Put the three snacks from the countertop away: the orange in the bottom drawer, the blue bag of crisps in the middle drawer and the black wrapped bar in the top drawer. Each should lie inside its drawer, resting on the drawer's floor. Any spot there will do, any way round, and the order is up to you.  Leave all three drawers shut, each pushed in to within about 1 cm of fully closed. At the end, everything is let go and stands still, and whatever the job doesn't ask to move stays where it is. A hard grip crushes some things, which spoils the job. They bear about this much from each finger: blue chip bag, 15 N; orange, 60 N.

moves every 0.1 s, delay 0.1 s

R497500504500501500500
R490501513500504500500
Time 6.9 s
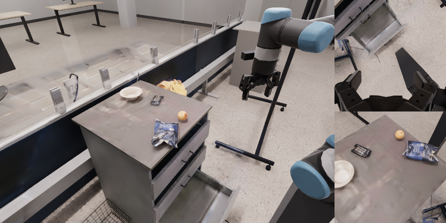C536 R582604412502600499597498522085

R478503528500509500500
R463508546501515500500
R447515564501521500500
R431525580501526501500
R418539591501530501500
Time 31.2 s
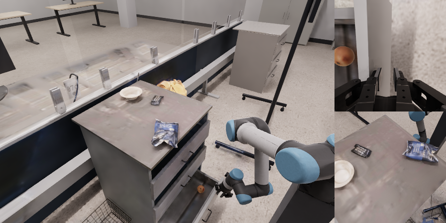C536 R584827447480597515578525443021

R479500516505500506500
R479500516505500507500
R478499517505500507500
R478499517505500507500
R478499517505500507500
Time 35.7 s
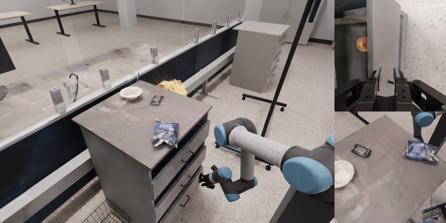C536 R552812460462586535570551449021

R482447455510509489500
R479445454511509488500
R475439451512510486500
R472436451513510486500
R471435452513510486500
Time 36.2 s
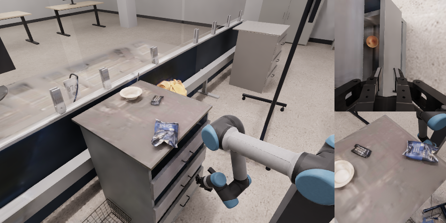C536 R545793445478585548571548448021

R463438471510508489500
R456442490507506492500
R465457499504503495500
R476472503502502497500
R488485501
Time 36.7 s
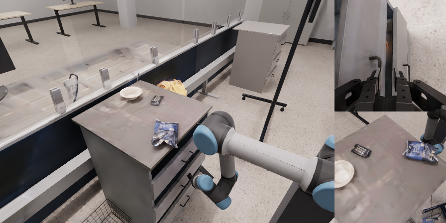C536 R533775439491581558572546447021

R496494499
R500499498
R502501498
R503502498
R503502498
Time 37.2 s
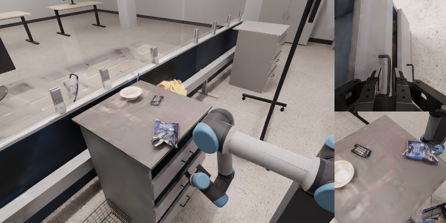C536 R530771439492581559572546447021

R502502499
R502502499
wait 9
R497505502
R495510504
R493515506
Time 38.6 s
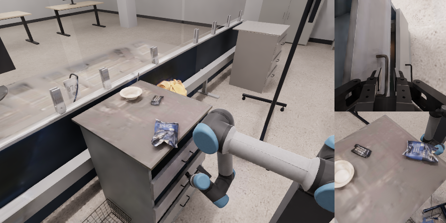C536 R531772439492581558572545447021

R492519506
R492521507
R492522507
R492522507
R492521507
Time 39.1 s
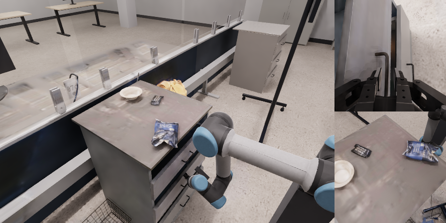C536 R529777440492581558572545447021

R494516505
R496511504
R498506502500500500490
R499503501500500500490
R500501501500500500490
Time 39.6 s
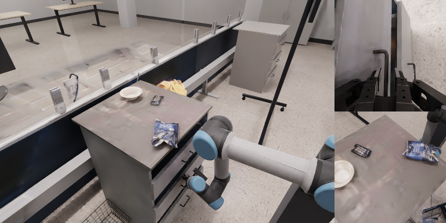C536 R527782442492581558572545447021

hold
hold
hold
hold
hold
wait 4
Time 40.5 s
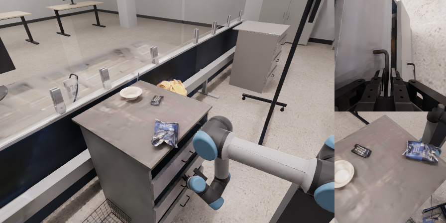C536 R527783442492581558572545447011

R504499497
R508499493
R513499490
R516499488
R518500486
R519500485
R520501484
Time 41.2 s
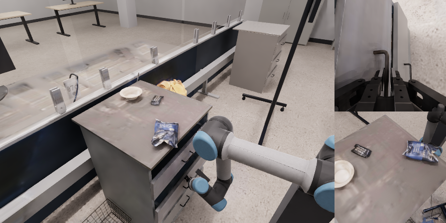C536 R531782439492581558572545447011

R519501485
R520501484
R520501484
R520501484
R520501484
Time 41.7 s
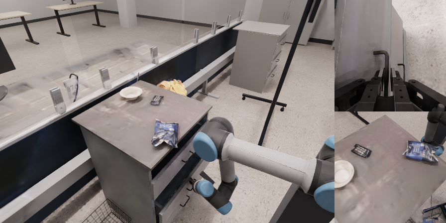C536 R537782435492581558572545447011

R520501483
R521501483
R521501483
R520501484
R519501484
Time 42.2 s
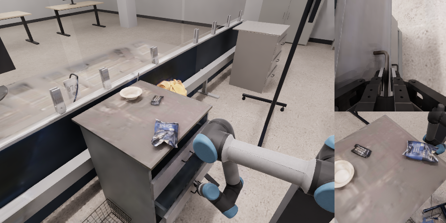C536 R543782431492581558572545447011

R519501484
R520501484
R520501483
R520501483
R521501483
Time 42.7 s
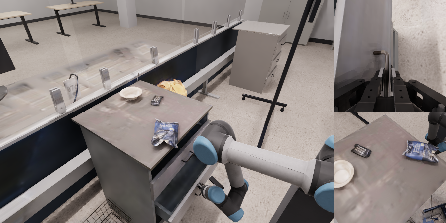C536 R548782426492581558572545447011

R521501483
R519501484
R519501484
R519501484
R520501484
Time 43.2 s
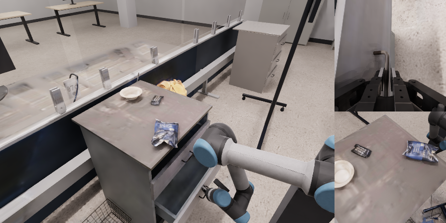C536 R554782422492581558572545447011

R520501483
R521501483
R521501483
R521501483
R520501484
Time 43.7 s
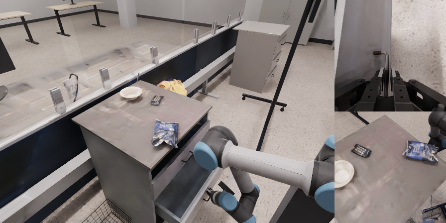C536 R560782418492581558572545447011

R519501484
R520501484
R520501484
R520501483
R521501483
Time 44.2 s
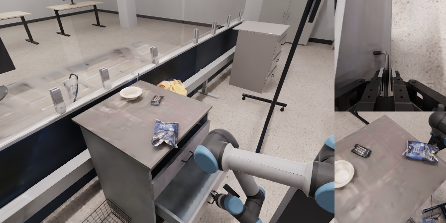C536 R566782414492581559572546447011

R521501483
R521501483
R520501484
R519501484
R520501484
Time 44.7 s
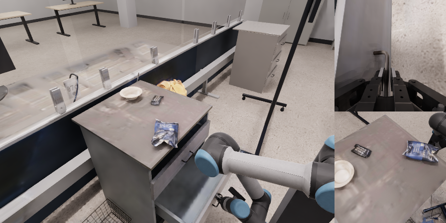C536 R572782409492581559572546447011

R515501487
R511501491
R506501494500500500510
R503501496500500500510
R502501497500500500510
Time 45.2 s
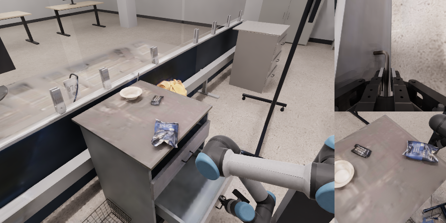C536 R576782406492581559572546447011

R501501497500500500510
R501501498
hold
hold
hold
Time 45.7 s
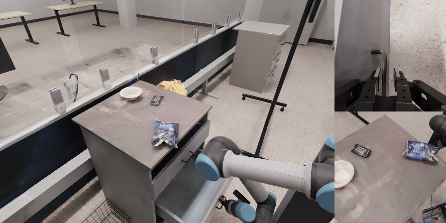C536 R576783405492581558572545447021

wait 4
R504487498506503496500
R508475496511507491500
R507452497512507491500
R503434499510506492500
R496420501505503495500
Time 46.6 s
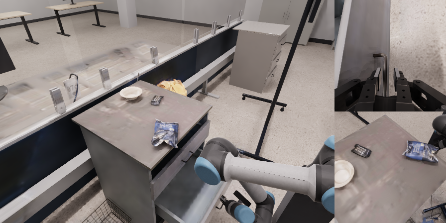C536 R578778405499577564572545447021

R490412503501501497500
R491431503
R486429503494499499500
R482428503491497499500
R478422503487496499540
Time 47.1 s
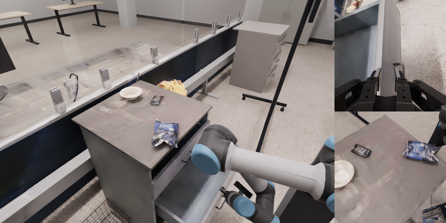C536 R575755405502576565573543447021

R475416503485495499540
R474412503484495499540
R480432502487496499540
R480430501487496499540
R479429501486496499527
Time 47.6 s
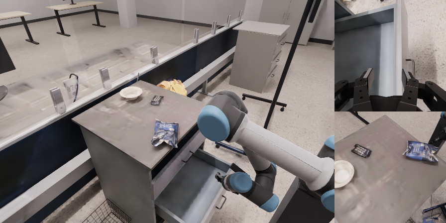C536 R568732406500585553575535444054

R477421502485496499513
R475415502484495498513
R481433502487496499500
R481431501487496499500
R480428501486496499500
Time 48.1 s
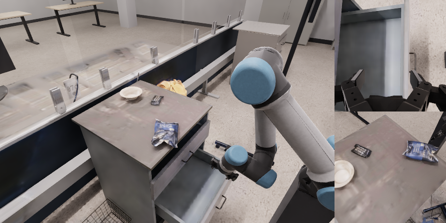C536 R560710407499591540578525443074

R477421502485495499500
R475414502484495499500
R481432502487496499500
R480430502487496499500
R479427502486496499500
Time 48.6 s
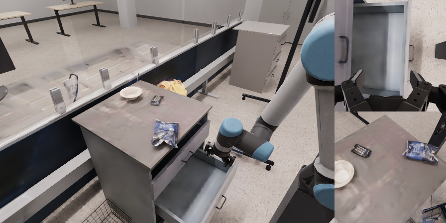C536 R554690408499596528581517444074

R476420502485496499500
R474413502484495499500
R480431502487496499500
R480429502487496499500
R482434502488496499500
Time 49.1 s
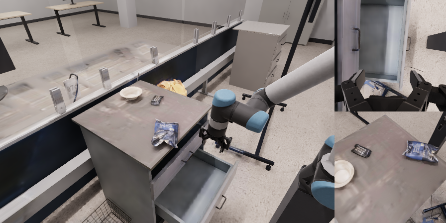C536 R546666409500599512584507446074

R481435502488496499500
R486450501491497500500
R491465501494498500500
R495480501497499500500
R498489501
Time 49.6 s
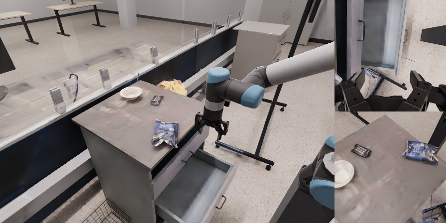C536 R541651409500600501586500449074

R499494501
R500496500
R500498500
hold
hold
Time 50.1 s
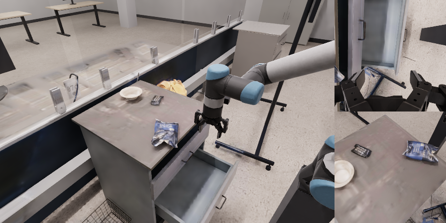C536 R541648409500600500586500449074

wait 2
R494500503
R475499511
R448500522
R418504531
R390512537
R371522537
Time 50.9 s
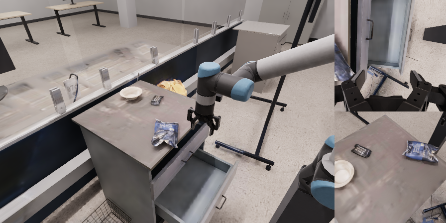C536 R530647414500600501586500449074

R395522528
R393531522
R397538516
R403541511
R421537507
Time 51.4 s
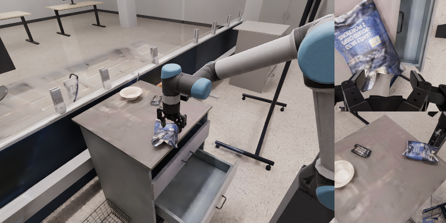C536 R497654423500600501586500449074

R446528502
R468519500
R483512498
R492508498
R497506497
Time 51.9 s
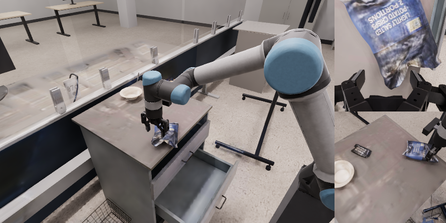C536 R481660425500600501586500449074

R500503498
R502501499
R503499499
R503498500
R503498500
R502498501
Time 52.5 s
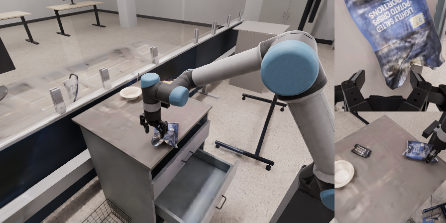C536 R480662424501600500586500449074

R501497501
R500497501
R500498502
R500498502
R500499501
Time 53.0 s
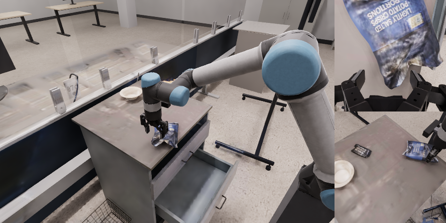C536 R480662424501600500586500449074

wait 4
R500500495
R502498486499501500500
R503497481
R502497482
R502497486
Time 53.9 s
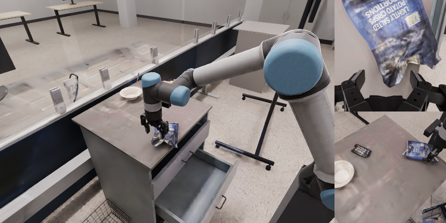C536 R481661423500600500586500449074

R501498491
R500499494
R499500496
R499500497
R499500497
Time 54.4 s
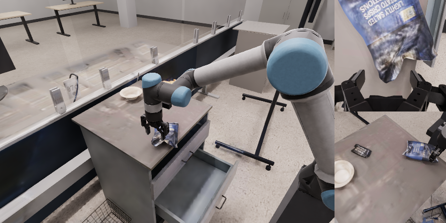C536 R481661420500600500586499448074

R499500498
hold
hold
hold
hold
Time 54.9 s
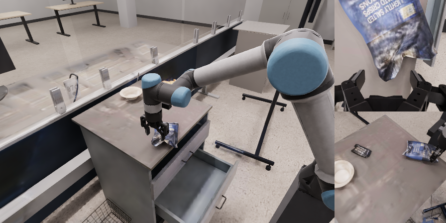C536 R481661420500600500586500448074

hold
R500501501
R500502501
R500503501
R500504501
R501505500
R501506500
R501507500
R501508500
R501508500
R501508500
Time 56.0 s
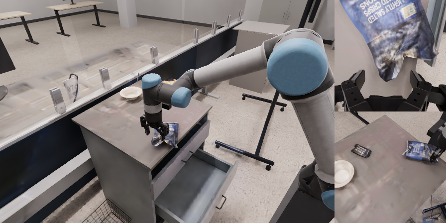C536 R481661420500600500586500448074

R501509500
R501509500
R501509500
R501508500
R501507500
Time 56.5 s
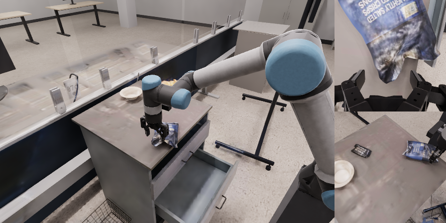C536 R481663420500600500586500448074

R501507500
R501506500
R501506500
R501506500
R501507500
